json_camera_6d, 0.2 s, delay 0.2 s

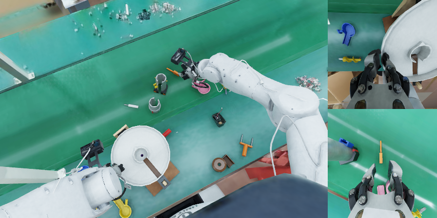R 90 -189 983, -50 -11 86, 58 -78 24, 34. L -185 223 726, -9 9 99, 89 -44 12, 4. Camera 910, 0 -33 -95
{"right": {"position": [0.090, -0.189, 0.983], "rotation": [-0.644, -0.613, -0.458, 0.577, -0.782, 0.235], "gripper": 0.034}, "left": {"position": [-0.185, 0.223, 0.726], "rotation": [-0.451, -0.892, 0.039, 0.888, -0.443, 0.122], "gripper": 0.004}}

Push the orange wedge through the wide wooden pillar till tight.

{"right": {"position": [0.081, -0.185, 0.998], "rotation": [-0.647, -0.607, -0.461, 0.569, -0.787, 0.239], "gripper": 0.034}, "left": {"position": [-0.185, 0.223, 0.726], "rotation": [-0.451, -0.892, 0.039, 0.888, -0.444, 0.122], "gripper": 0.000}}
